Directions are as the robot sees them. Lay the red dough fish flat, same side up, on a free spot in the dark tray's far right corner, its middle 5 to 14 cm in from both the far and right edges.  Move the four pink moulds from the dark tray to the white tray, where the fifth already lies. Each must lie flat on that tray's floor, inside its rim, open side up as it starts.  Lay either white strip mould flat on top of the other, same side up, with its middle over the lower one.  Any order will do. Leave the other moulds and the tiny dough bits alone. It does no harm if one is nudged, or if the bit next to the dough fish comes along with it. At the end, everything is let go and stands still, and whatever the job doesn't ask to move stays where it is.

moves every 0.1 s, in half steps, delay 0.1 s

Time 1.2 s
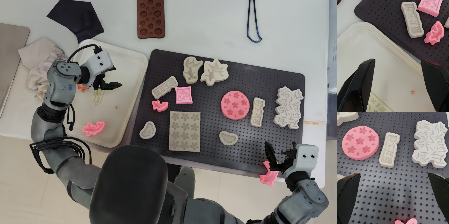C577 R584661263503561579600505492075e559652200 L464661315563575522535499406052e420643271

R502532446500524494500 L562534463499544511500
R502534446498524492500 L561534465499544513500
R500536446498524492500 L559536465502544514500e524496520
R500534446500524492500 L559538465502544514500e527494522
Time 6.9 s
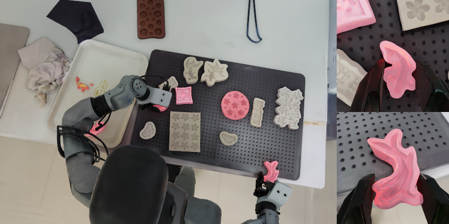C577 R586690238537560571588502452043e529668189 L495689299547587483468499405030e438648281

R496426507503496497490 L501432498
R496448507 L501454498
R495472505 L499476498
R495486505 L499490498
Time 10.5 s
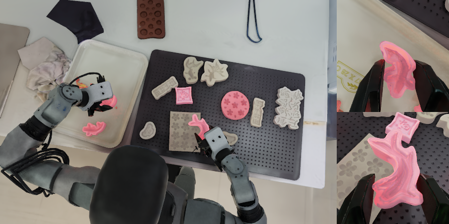C577 R527675278459558570586499551043e557659207 L452677299547587512528499404030e410631256

R455516526492486502490 L473498507501488498490
R458516528492492502490 L471498506501488498490
R450512536492494502490e493508574 L467502507501486498490
R435508551494492502490e488506594 L451504503500480500490
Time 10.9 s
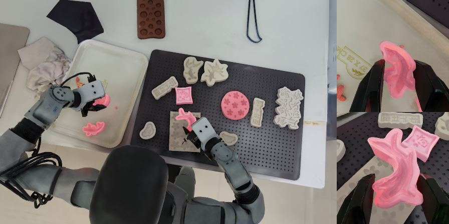C577 R517676284451558565580500560043e558661220 L447676300546587517535500406030e410624252

R454516531492494500490 L467506501499484496490
R453516531492498500490 L463508500498482499490
R449512541 L458512499496480499490
R433506551498498501490e462504581 L446512500496478501490
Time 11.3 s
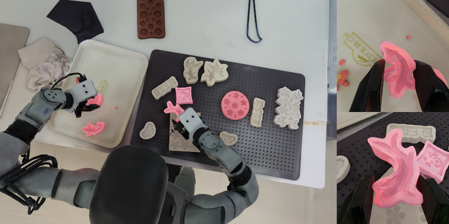C577 R508676290449559563578501563043e556662232 L442676300546586521542500409030e412618250

R457512534e481492553 L456510499496482501490
R454510537 L454510500498482501490
R442504545498498501490 L452510500499482502490
R432502554 L444510500499478502490
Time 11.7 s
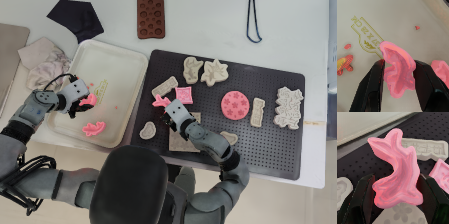C577 R498677296447559561577502564043e550663242 L436676301545586525550499413030e413616249

R458504542 L454510500497482503490
R458504542 L452508498497482503490
R449502551501500496490e463478547 L448508499497480503490e494506491
R431500558e450474555 L441510497497478503490e494506491
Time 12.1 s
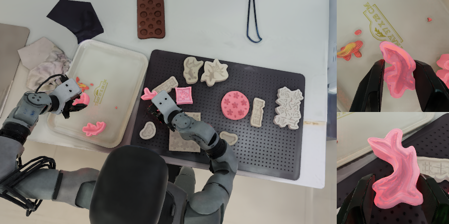C577 R489678303447560559576503565043e543663250 L430677302542586529557500418030e413615248

R452502544 L450514493495482503490
R451504542501500498490 L448524485491482505490
R447500549 L450516493495482503490
R431496558506498498490 L445516494497480503490
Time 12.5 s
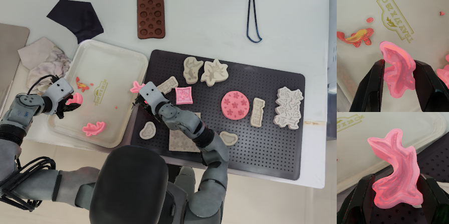C577 R480680310447561559576503565043e536660257 L424677302540586533564500423030e412616247

R452498546 L455512495497484503490
R454498545503498497490 L463520493497486503490
R445496550 L469526494497488503490
R430494554503496497490 L469532494497488503490
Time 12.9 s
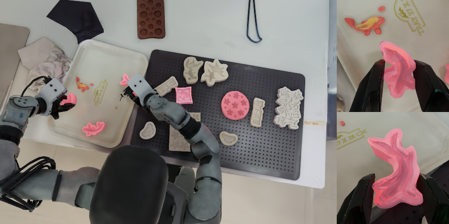C577 R470681317446561558575504566043e527656262 L419679302537586535569500428030e412617247

R452498544505500495490 L471526493497490503490
R469514537505500495490 L473528493497492503490
R475522530505500497490 L476528494497492503490
R474522528507500496490 L478530494497492503490
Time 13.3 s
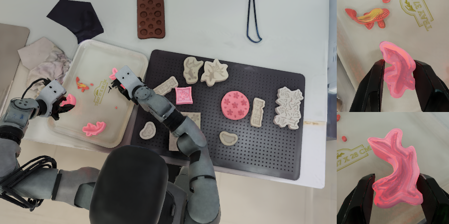C577 R462683323445561557574505567043e518651265 L417682302537586536571499430030e411618248

R479514522507498496490 L477524492497492503490
R486510516507498496490 L479524491495494503490
R493508512507498494490 L481522493495494503490
R494506510507498494490 L483522492497496505490
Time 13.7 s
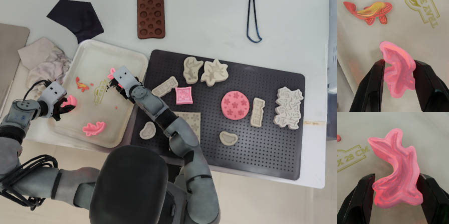C577 R459688325445561558575505566043e513651265 L417685302537585537572498431030e411620249

R495506505507496494490 L481518491497496505490
R493504504507496496490 L483520490497496505490
R491504505507496496490 L483520490495496505490
R495504505505498495490 L483520490495496505490
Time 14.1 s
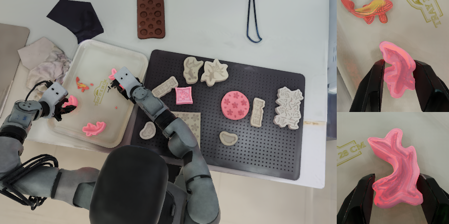C577 R459691326445560558575504566043e512651264 L417687302537585537572499431030e410621249

R495502503505498495490 L483516490495496505490
R496502501502498493490 L481512491495496505490
R496500499502498493490 L480510489495496505490
R498502499502498493490 L482510488495496505490
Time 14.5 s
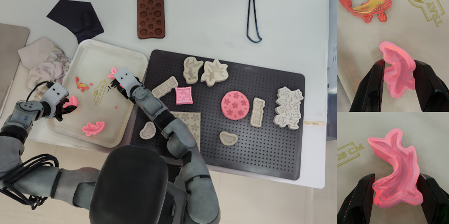C577 R459691326445558559575504566043e511651264 L416688303537585537572499431030e410622250

R498500499502496493490 L483508490495496503490
R497500497500496494490 L486506493
R497500497500498494490 L489502497
L497504495
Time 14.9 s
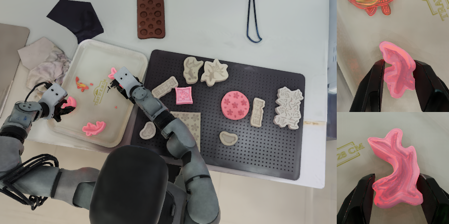C577 R459691326445559559575503566043e511651264 L414689302534586537574499432030e410622250

L499502496
hold
hold
hold
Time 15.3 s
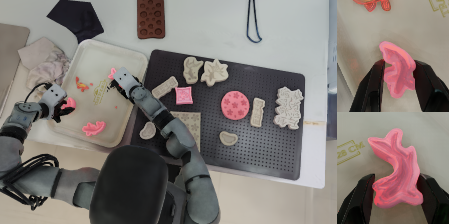C577 R459691326446560559575501567043e511651264 L414690301534587536574499432030e410622250

hold
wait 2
R500500500500498500529 L500500500500500500533
R501500502500498500529 L500500500500500500533
R499498502501500502522 L500500500501500502524
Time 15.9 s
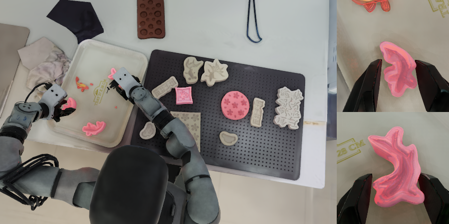C577 R459692326446561558574501567058e510651264 L414689301534587536574499432047e410622250

R502494506 L500500500501500502506
R502494506
R499496502
R499496502
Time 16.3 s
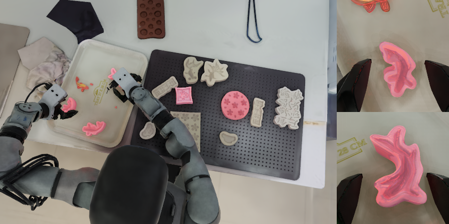C577 R458692325446561558574502567071e510651264 L414689301534587536573499432061e410622249

R500480500 L500486500
R500464500 L500472500
R506440492 L504456501
R509426487500500500500 L513450503501504498500
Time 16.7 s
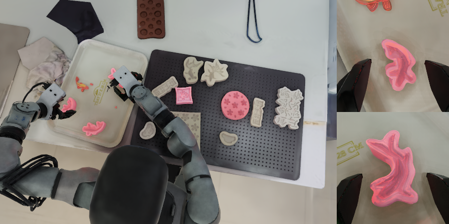C577 R459688326447561559575501567071e512650265 L413687301532588536574500432062e411620249

R536442480498508499483 L526458503501506496505
R554468469493512496483 L536468503501508496505
R570480467493516496490 L542474503501508496500
R543484474495508497500 L530480504501506498500
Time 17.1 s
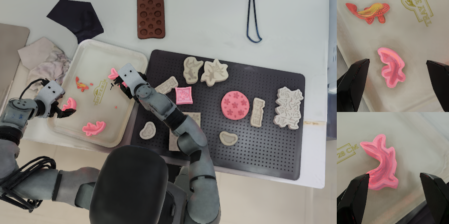C577 R468681324452563561579500561055e520651265 L417680301534587535571500430066e412617247

R543484474496506499500 L541488506501508498508
R558486476494510500500 L553490506501512498508
R575488470493512498500 L567490509502514499505
R548486477496508499500 L550492507502510499500
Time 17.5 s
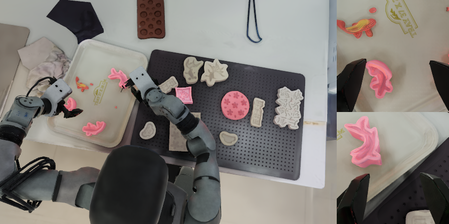C577 R478680320458567562583501555055e526654263 L424678301537587533568499427073e412616247

R548486477496504499500 L552494507502512499500e491520505
R558488476493504498500 L558494507502514499500e490524509
R575490470493504498500 L565500503498516501500
R550492478 L540508495494508502500
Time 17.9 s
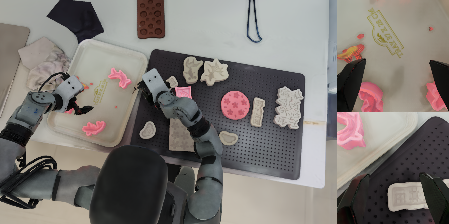C577 R489679316463570561586501551055e532656261 L434677303540586531562500422074e411618247

R550492478496502499500 L547496506500510500500
R557492474493500498500e555482483 L556494508502512499500
R577494469493502496500e572476476 L570494508502518499500
R549496474494498500500 L547492506502512501500
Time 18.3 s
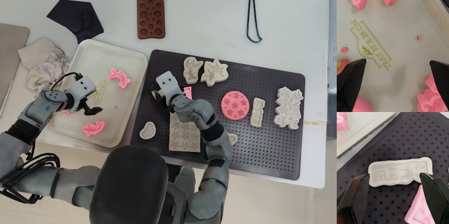C577 R501679313467573560588500548055e540655258 L442678303541587526557498418074e410623251

R532494473495496503500 L545492506502510501500
R551496474494498500500 L552492507502512501500
R575496470491500498500e562466463 L568494507504516499500
R550494478e550464470 L543494505502510501500
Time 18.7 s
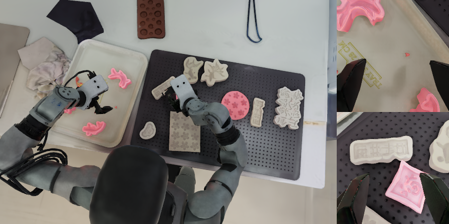C577 R511678309469576557588500548055e549652254 L451677303543587524551498414074e411628256

R546498477494500500500 L543496505502510501500
R545498474494500502500 L552496509502512501500
R573496472493504498500 L568496507502516499500
R551494482e534466466 L542500503501510502500
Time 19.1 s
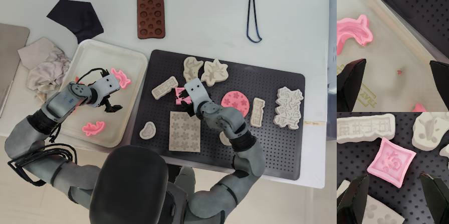C577 R521679304471580553588501547055e557646248 L460677304545587521545499411074e414633263

R554494485498508499500e530466465 L540500504501510502500
R560498478496512499500 L550500507502512501500
R571500471492516500500 L568498507502516499500
R549496481496510499500 L543500507502508499500
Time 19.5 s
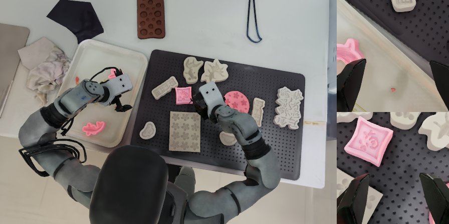C577 R533679301476582552591501541055e562641242 L469677305546587517538499407074e418637270

R552492486496516501500 L547500506502510499500
R566496482496526499500 L560498509502512499500
R573496480495530497500 L570498508502516499500
R575496480494534500500 L567500509502514501500
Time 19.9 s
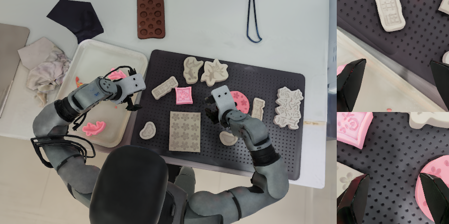C577 R542680297481584550594501533055e565639237 L478678305548587514531498405074e425639275

R581496478494536500500 L573502509502516501500
R575498480494534500500e509474473 L569500509502516499500
R575498480494534502500e506474476 L567500509502516499500e554486525
R579500479492536502500 L573500509504516499500e558484522
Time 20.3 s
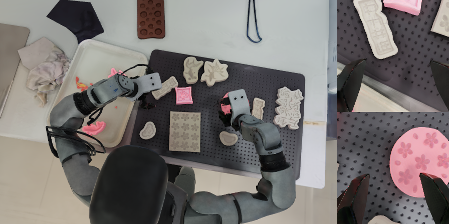C577 R554680293492587549599500516055e566636232 L489679306548587510523498403074e435640281

R571502479492534502500 L572498506502516499500
R572502476492534502500 L569502504502516499500
R572504474492532502500 L564500508502514499500
R572502476494532500500 L564498508504516499500
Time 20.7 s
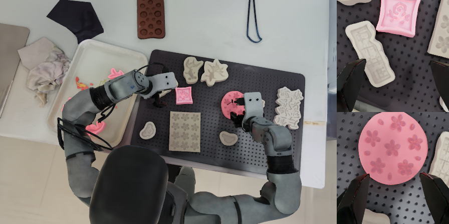C577 R565681290499589546600501499055e567634230 L500680307549587505515498401074e444638284

R555498481496524499500 L546494508504510499500
R551500480496520499500 L539492508504510499500
R547500481496518499500 L538492504503510497500
R545500484496518499500 L538490502505510497500
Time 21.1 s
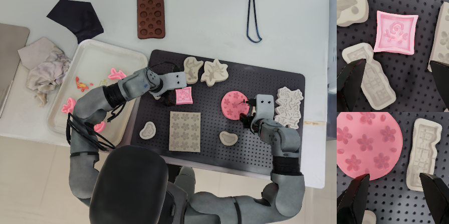C577 R572681288504590544599502487055e567633229 L507681308549587502510497401074e451638285

R540498485496516499500 L532490504506508498500
R534496487496514499500 L530488502504508499500
R532498487498514499500 L529490500504508499500
R530498488498514499500 L527490501504508499500
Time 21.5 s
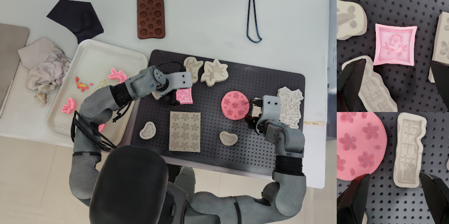C577 R576682287507591541598501481055e567632229 L511682309549587501507497400074e455637285

R530498488498512501500 L529488500506508498500
R528498488498512501500 L525488502505508497500
R520498490498508501500 L518488499503506497500
R517496493499506498500 L514488498504504499500
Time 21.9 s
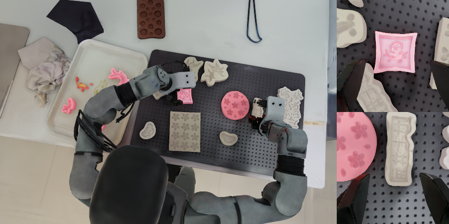C577 R579682286508591540597502477055e567632229 L514682309549587500505497400074e457637285

R513496494 L514488496
R511496495 L514486496504504499500
R511496495 L512486499504506499500
R511496495 L510490499
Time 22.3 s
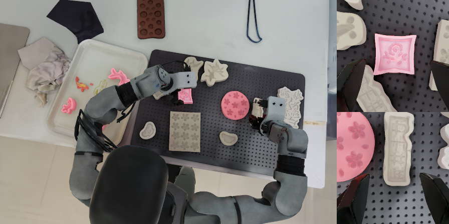C577 R579682286508591540597501477055e567632229 L515681309549587500504498400074e458637285

R509496495 L506496498
R507496496
R505498497
hold
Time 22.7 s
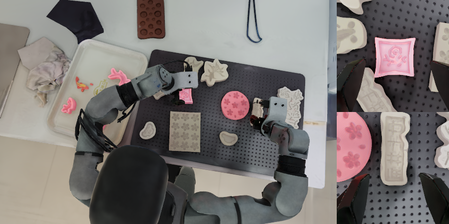C577 R581682285509591540597501475055e567632229 L515681309549587500503499400074e459636285

hold
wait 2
R500520508 L511520503499498498500
R503542518500502500500 L520542505499496498500
R505556517 L517556508
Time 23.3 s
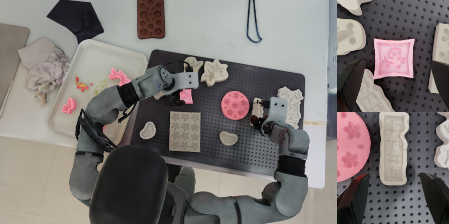C577 R581683286509591540597501475055e567633229 L517682308550587500503498400074e459637285

R503556510 L505558509
R503534505 L498538507
R499518502 L499518504
R499506502 L499506502
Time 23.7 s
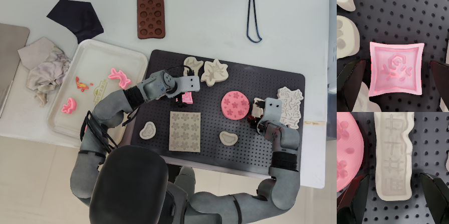C577 R581691287510591540596501473055e566637231 L518690309551586500504498400074e462642284

R496504501 L498506501
R494504502 L498504501
R496504501 L498504501
R496504501501498502465 L498504501501500502464
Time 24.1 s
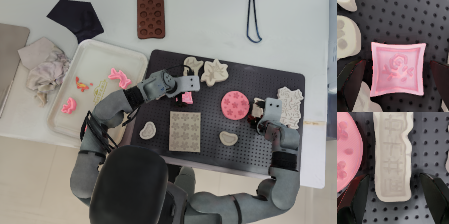C577 R581691287510591540596501473055e566637231 L518690309550586501504499400074e462642284

R496502501501498502465 L500504500500500500464
R498500501500500500478 L500504500500500500477
R500500500500500500482 L499502498500500500480
R498500501500500500482 L499502498500500500481
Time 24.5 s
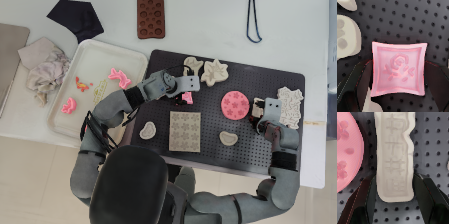C577 R581691287510591540596501474038e566637231 L518690309550586501504499400058e462642284

R498500501500500500482 L500502500500500500481
R498478501 L500480500
R500458500 L498460501
R498440501 L499440498
R499434502 L503430497
R498456501 L503452497
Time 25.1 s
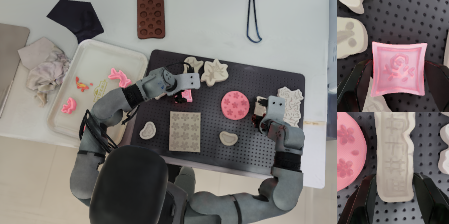C577 R582685287510591539596501474038e566635232 L518684310549587503505500400058e461639284

R498478499 L501476498
R500492500 L501490498
R501492502 L503490497
R502492501 L504490499
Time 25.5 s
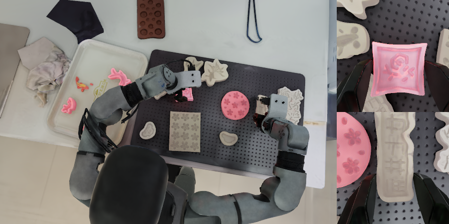C577 R581682287510592539597501474038e566633232 L518681310549587502505500400058e462636284

R502492501 L504490499
R502494501 L502490499
R501494502 L502492499
L502496499
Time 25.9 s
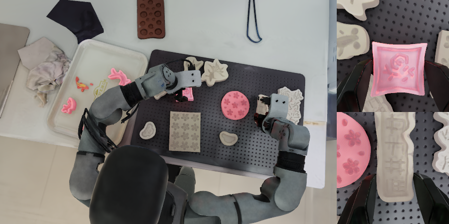C577 R581681287510591539597501474038e566632232 L518680310550587502505499400058e461636284

hold
hold
hold
R477498508500486500490 L472496510500490500490
R455496518500472500490 L443494519500480500490
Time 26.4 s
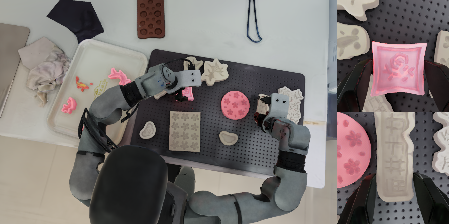C577 R581681288510591540597501474038e566632232 L518680310550587502505499400058e460636284

R436494525498460499490 L422494525500474500490
R428498526497454497490 L425496520498474501490
R446504515496466499490 L449498512500482500490
R448506514497466497490 L449498512498482501490
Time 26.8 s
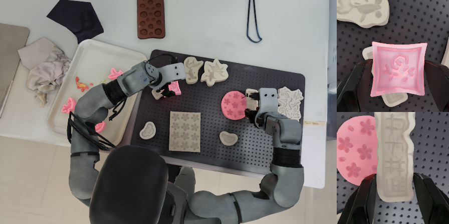C577 R572678292501591542600502493038e566632235 L505678315549587510520500402058e451636285

R441502520498464499490 L440498516498480501490
R447502518498466499490 L443498517500480500490
R446504516497466497490 L444498515500480500490
R443504517497462497490 L438498517500478500490
